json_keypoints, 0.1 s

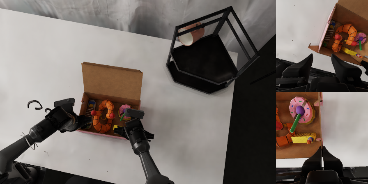R 259 -119 94, -1 -1 -100, 5 -100 0, 5. L 245 125 151, 6 -3 -100, 38 -92 5, 60. Camera 122 -165 1272, 27 6 -96, 21 -98 0
{"right": {"points": [260.1, -118.1, 213.9, 258.1, -106.2, 93.9, 259.4, -131.2, 94.0]}, "left": {"points": [237.8, 128.5, 270.5, 259.7, 88.2, 152.7, 229.4, 161.8, 148.9]}}

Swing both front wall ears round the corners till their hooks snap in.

{"right": {"points": [260.2, -118.1, 213.9, 258.2, -108.7, 93.8, 259.2, -128.7, 93.9]}, "left": {"points": [235.5, 134.3, 265.3, 263.3, 98.4, 147.2, 217.1, 163.4, 143.6]}}
